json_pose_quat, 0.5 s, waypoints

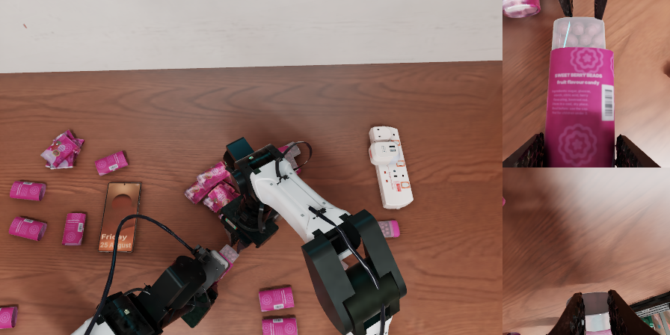R 269 -26 75, -33 30 -89, -71 -70 3, 17. L 197 42 74, 40 -38 -84, -70 -72 0, 42. Camera 53 -43 920, 42 -2 -91, -3 -100 0
{"right": {"position": [0.269, -0.026, 0.075], "rotation": [0.077, -0.897, 0.377, 0.217], "gripper": 0.017}, "left": {"position": [0.197, 0.042, 0.074], "rotation": [0.106, 0.888, -0.360, 0.266], "gripper": 0.042}}

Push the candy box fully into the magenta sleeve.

{"right": {"position": [0.252, -0.009, 0.073], "rotation": [0.073, -0.892, 0.384, 0.228], "gripper": 0.018}, "left": {"gripper": 0.036}}
